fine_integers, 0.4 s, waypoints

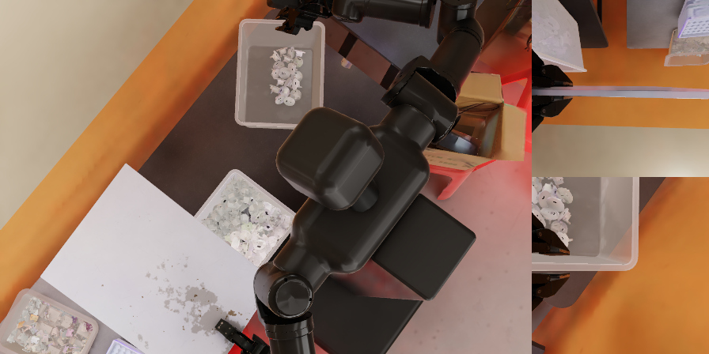R 433 -345 137, 41 30 -86, 59 -81 0, 22. L 58 381 189, 100 3 3, -3 0 100, 9. Camera 28 244 2018, 9 -12 -99, -79 -62 0
43293,-34464,13681,-27439,-8958,-7406,2151,5787,38107,18850,11720,12087,12401,883

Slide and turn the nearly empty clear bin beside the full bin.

43232,-34085,13625,-27538,-8731,-7459,0,5784,38108,18847,11715,12104,12406,0
